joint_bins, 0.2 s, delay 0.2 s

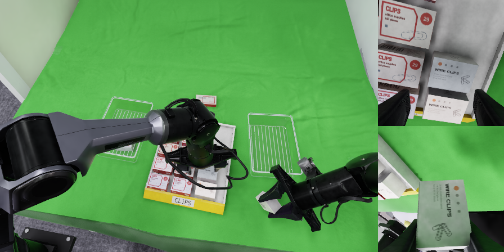R joints -8 99 -34 44 57 -10, 189 -200 79, -16 64 -75, -59 -67 -45, 37. L joints -50 121 -88 -3 57 -61, 263 -33 77, 1 -7 -100, 17 -98 7, 58. Camera 12 -38 689, 51 8 -85, 15 -99 0

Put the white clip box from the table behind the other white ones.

128 127 129 130 126 43 65 136 125 131 113 130 126 147
